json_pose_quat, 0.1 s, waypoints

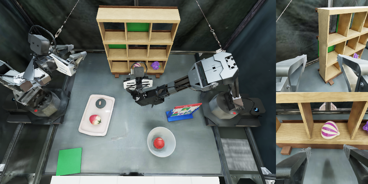R 186 -4 75, 92 12 -37, 12 -99 -3, 60. L 140 236 309, 83 -53 -18, -53 -85 1, 60. Camera -259 -7 723, 46 -1 -89, 1 -100 2
{"right": {"position": [0.186, -0.004, 0.075], "rotation": [0.045, -0.828, -0.043, -0.558], "gripper": 0.060}, "left": {"position": [0.140, 0.236, 0.309], "rotation": [0.180, 0.737, -0.211, 0.616], "gripper": 0.060}}

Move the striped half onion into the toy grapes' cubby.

{"right": {"position": [0.193, -0.013, 0.062], "rotation": [0.030, -0.828, -0.042, -0.558], "gripper": 0.061}, "left": {"rotation": [0.175, 0.738, -0.209, 0.617], "gripper": 0.061}}
